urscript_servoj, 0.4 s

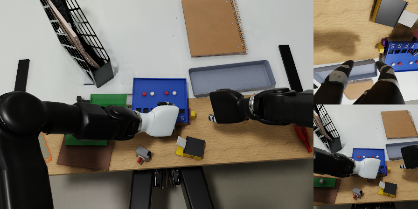R joints -103 -45 122 -10 -35 -4 2, 443 -124 124, 34 8 -94, 1 100 9, 38, tips 9 42 211, 14 94 203, -3 54 137, -25 64 135, -47 75 135. L joints -93 32 -120 -3 56 5 7, 444 37 63, 27 -4 -96, -4 -100 2, 14, tips 9 59 193, 17 127 184, 25 88 133, 47 95 126, 69 106 120. Camera 119 51 891, 42 0 -91, -1 -100 0
servoj([-1.7900, -0.7840, 2.1218, -0.1666, -0.6078, -0.0679, 0.0374]) # right
rq_move(154) # right
set_thumb([0.009, 0.042, 0.211]) # right
set_index([0.014, 0.094, 0.203]) # right
set_middle([-0.003, 0.054, 0.137]) # right
set_ring([-0.025, 0.064, 0.135]) # right
set_little([-0.047, 0.075, 0.135]) # right
servoj([-1.6161, 0.5626, -2.0935, -0.0583, 0.9829, 0.0903, 0.1297]) # left
rq_move(217) # left
set_thumb([0.009, 0.059, 0.193]) # left
set_index([0.017, 0.127, 0.184]) # left
set_middle([0.025, 0.088, 0.133]) # left
set_ring([0.047, 0.095, 0.126]) # left
set_little([0.069, 0.106, 0.120]) # left

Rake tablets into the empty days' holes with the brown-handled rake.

rq_move(159) # right
set_thumb([0.009, 0.041, 0.211]) # right
set_index([0.014, 0.093, 0.203]) # right
servoj([-1.6145, 0.5067, -2.0258, 0.1046, 0.9035, 0.0146, 0.1064]) # left
rq_move(255) # left
